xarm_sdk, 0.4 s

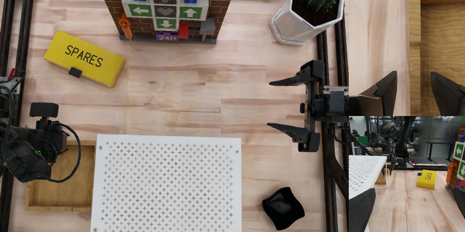R -6 -218 193, 5 100 -1, 100 -5 6, 80. L -95 283 25, 1 -33 -95, -100 0 -1, 32. Camera -116 -12 742, 14 0 -99, 3 -100 0
right.set_servo_cartesian([-6.2, -218.0, 192.6, 101.9, -86.6, 164.9])
right.set_gripper_position(850)
left.set_servo_cartesian([-94.9, 282.7, 24.5, -179.6, -19.1, -90.0])
left.set_gripper_position(336)

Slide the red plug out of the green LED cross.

right.set_servo_cartesian([15.4, -188.8, 187.5, 205.6, -75.1, 50.5])
right.set_gripper_position(388)
left.set_servo_cartesian([-94.7, 294.3, 56.3, -179.7, -19.1, -90.0])
left.set_gripper_position(345)
